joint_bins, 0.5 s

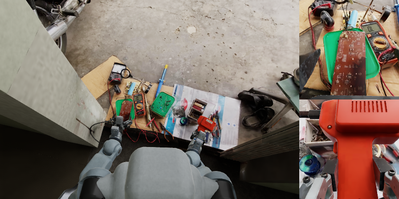R joints -90 63 6 108 41 -4 53, 349 -297 149, 70 -36 -62, -45 -89 1, 41. L joints 84 -57 -10 -104 -32 11 -21, 442 222 177, 84 -8 -53, -9 -100 0, 100. Camera 31 17 1516, 36 2 -93, 3 -100 -1

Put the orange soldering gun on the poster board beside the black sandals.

166 155 143 114 138 111 162 0 128 128 128 128 128 128 128 255
